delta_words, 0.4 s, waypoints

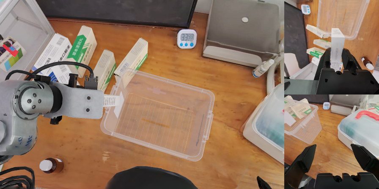R 306 533 -10, -19 59 78, 98 8 17, 82. L -123 462 150, 34 90 28, -11 33 -94, 23. Camera 722, 0 94 33, 100 0 0

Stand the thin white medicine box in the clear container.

R right 0 L right 84 up 22 near 6 tipaway 7 cw 32 tipleft 5 close 23
